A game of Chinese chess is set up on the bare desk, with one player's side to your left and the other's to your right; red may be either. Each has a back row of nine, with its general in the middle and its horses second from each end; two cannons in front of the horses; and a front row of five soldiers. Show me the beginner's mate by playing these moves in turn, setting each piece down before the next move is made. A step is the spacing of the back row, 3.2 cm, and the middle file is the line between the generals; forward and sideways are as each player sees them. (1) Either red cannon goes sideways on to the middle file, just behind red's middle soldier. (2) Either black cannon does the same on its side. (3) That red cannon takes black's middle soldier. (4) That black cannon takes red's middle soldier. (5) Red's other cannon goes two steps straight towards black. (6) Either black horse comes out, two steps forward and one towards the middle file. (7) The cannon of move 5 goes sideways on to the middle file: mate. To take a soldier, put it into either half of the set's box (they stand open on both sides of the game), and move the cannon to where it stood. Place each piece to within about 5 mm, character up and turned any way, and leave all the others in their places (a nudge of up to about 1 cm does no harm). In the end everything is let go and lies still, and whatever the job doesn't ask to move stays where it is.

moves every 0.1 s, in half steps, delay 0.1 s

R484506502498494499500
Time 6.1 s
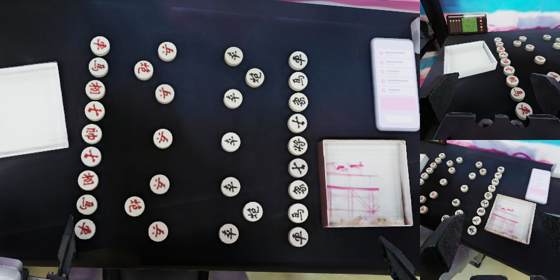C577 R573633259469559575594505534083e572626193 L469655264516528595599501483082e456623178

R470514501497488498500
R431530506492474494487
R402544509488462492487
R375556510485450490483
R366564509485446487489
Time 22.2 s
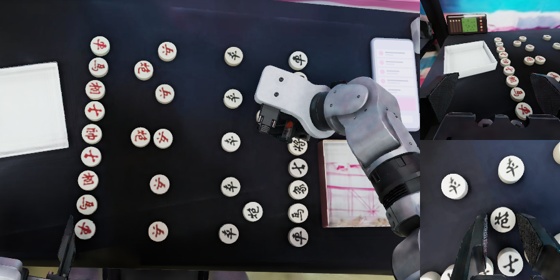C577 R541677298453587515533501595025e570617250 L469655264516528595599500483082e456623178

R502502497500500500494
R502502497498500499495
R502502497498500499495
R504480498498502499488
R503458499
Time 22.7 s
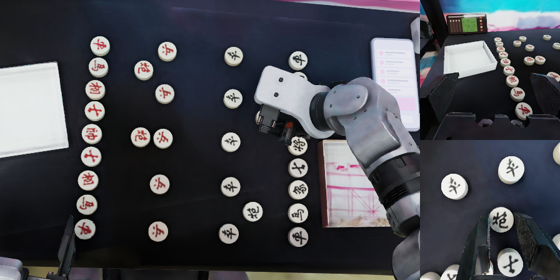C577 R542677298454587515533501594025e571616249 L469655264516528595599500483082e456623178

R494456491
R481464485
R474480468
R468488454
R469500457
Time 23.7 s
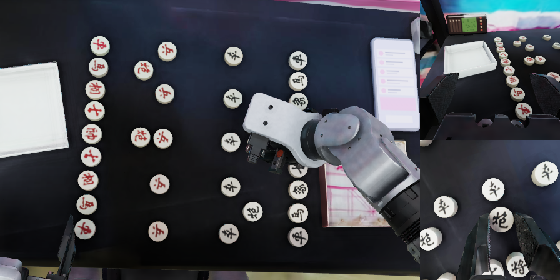C577 R537675288453587514533502594025e576614244 L469655264516528595599500483082e456623178

R501510503
R498506503
hold
hold
hold
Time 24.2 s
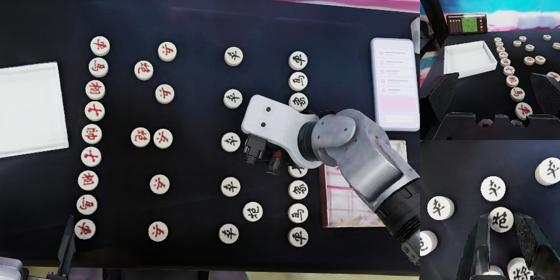C577 R537676288453587515534502594025e575615244 L469655264516528595599500483082e456623178

hold
R497498501502498501514
R499498502502498501511
R499478502500500500506
R500458500
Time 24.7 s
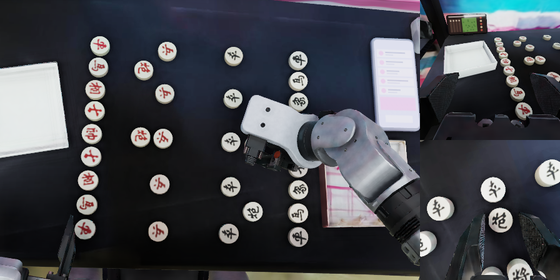C577 R537676288453587515533501594035e575615244 L469655264516528595599500483082e456623178

R491460499
R481472497
R465488498
R454492500501498503500
R458502501
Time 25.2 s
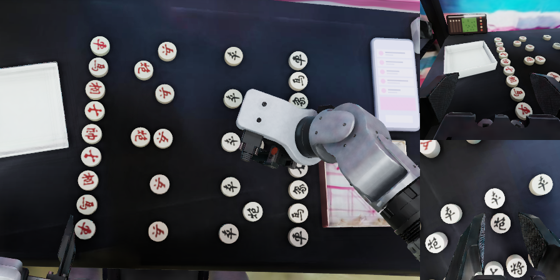C577 R533671288453587515532501595035e575613245 L469655264516528595599500483082e456623178

R471508500
R484512502
R496516499
R500512500
R500506500
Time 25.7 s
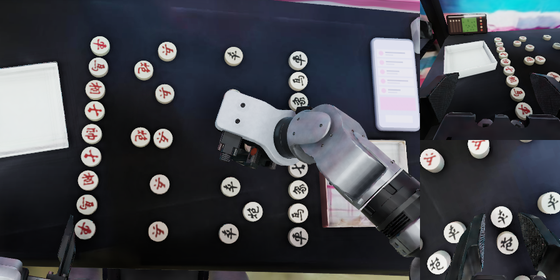C577 R529673288453587515532502595035e573615247 L469655264516528595599500483082e456623178

hold
hold
hold
R500510500
R499520502
R499522502
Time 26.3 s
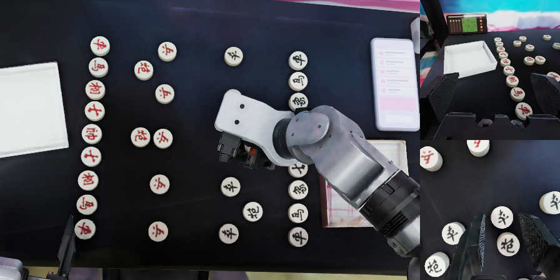C577 R529675288452587515532502595035e573616247 L469655264516528595599500483082e456623178

R502516501
R502508501500500500484
R500504500500500500484
R500502500500500500491
R501500498500500500494
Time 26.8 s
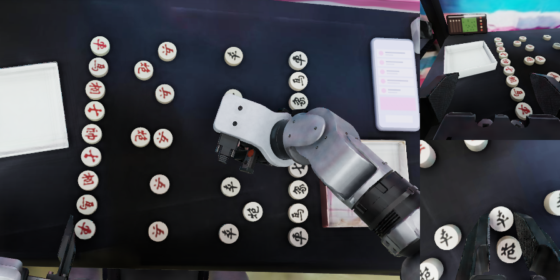C577 R529677289453587515532501595025e572617247 L469655264516528595599500483082e456623178

R501500498500500500494
R499500497500500500495
R501478498500500500488
R501456498
R515446496
R523448491
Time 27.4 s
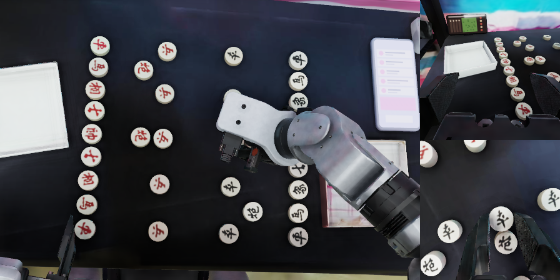C577 R531672289454587516533500595025e575614245 L469655264516528595599500483082e456623178

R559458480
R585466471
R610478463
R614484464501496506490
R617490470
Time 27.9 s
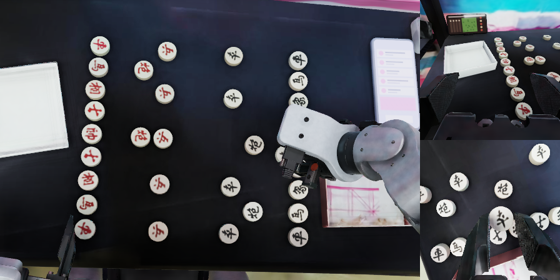C577 R551667281453587514534503594020e582607236 L469655264516528595599500483082e456623178

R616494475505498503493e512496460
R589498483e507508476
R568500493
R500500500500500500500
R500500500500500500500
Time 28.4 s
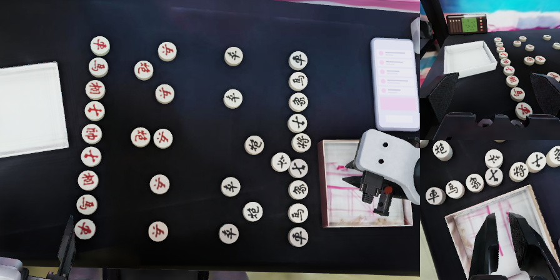C577 R568668276452586515533502595013e584606229 L469655264516528595599500483082e456623178

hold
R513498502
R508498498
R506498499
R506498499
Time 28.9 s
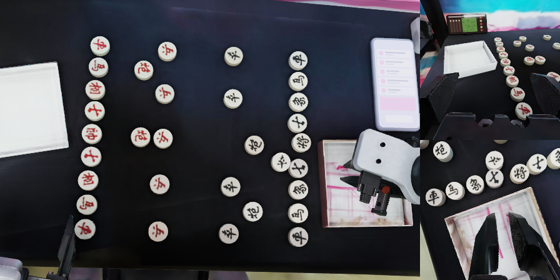C577 R567667277451586515532502595013e584606230 L469655264516528595599500483082e456623178

R507498500
R496498502499500497505
R485496504499496494505
R456496511496490488517
R434500516496484481515
R419504516494482477514
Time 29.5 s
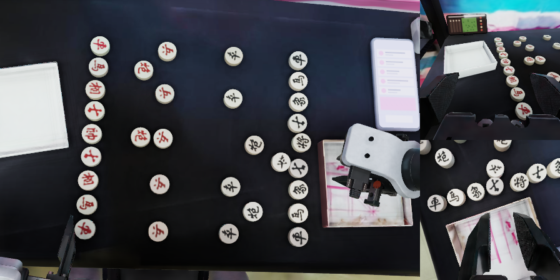C577 R560666279455589512527501596031e583606232 L469655264516528595599500483082e456623178

R419508513492480476508
R444526508495486479500
R464544503496492485500
R487540501498496492500
R496528502
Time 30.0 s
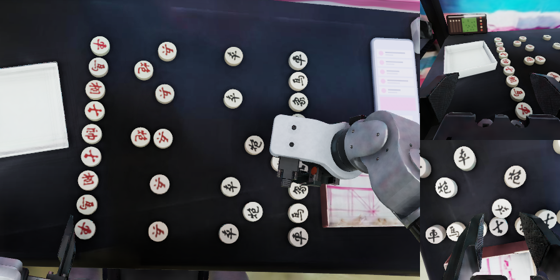C577 R547672280465594503516503599038e580610240 L469655264516528595599500483082e456623178

R502512504
R496506502
R496502502
R496500502
R496500502
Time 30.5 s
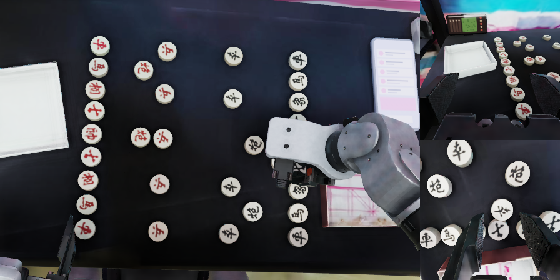C577 R548673281466594504516502599038e579612240 L469655264516528595599500483082e456623178

R496500502
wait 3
R493510503
R492520504
R496522502
R503518499
R504510498
R501504498
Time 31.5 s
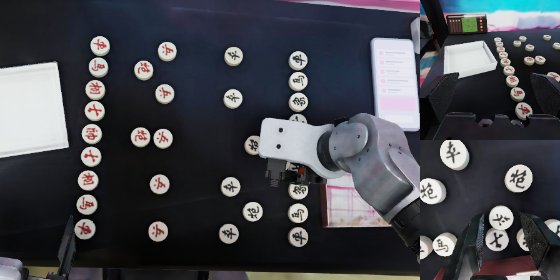C577 R547676282466594505516501599038e578614241 L469655264516528595599500483082e456623178

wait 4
R501504498
R501504498
R500504500499500502481
R500502500500500500481
R501502498500500500490
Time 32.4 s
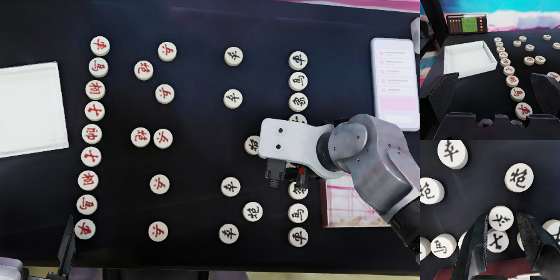C577 R547677282466594505516501599025e578614241 L469655264516528595599500483082e456623178

R499502497500500500494
R499502497497500501494
R501502496497500501495
R501478498500500500488
R501454498
R509444497
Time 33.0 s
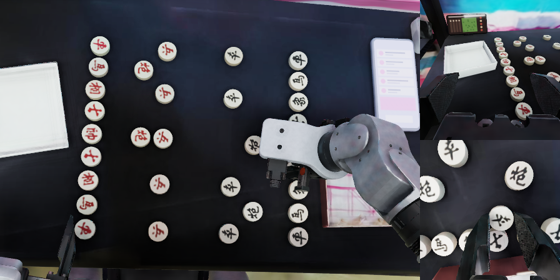C577 R548675281468595504516501599025e579612240 L469655264516528595599500483082e456623178

R517444497501500503490
R547456488
R572464483
R586478481
R589488483504498505490
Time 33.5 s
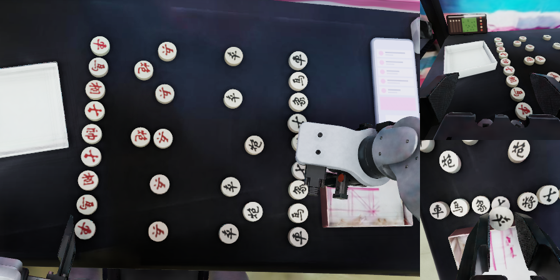C577 R561667277468595503517503599025e582606235 L469655264516528595599500483082e456623178

R564496490504498505490
R547500498
R523498501
R512496503
R502494504
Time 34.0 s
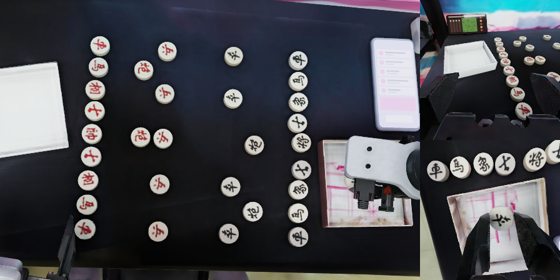C577 R570668275466594503515502599025e584604232 L469655264516528595599500483082e456623178

R504494505
R504494505
R504494505
R502494504
R501496503
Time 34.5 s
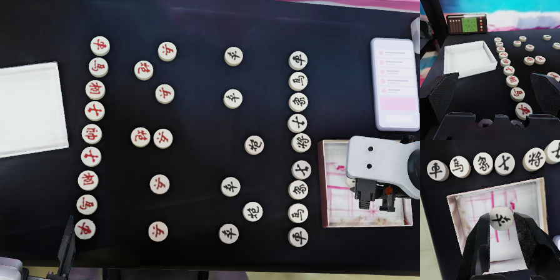C577 R570668275466594504515502599025e584604232 L469655264516528595599500483082e456623178

R501496503
hold
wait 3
R500514500500500500505
R500528500
R501538498
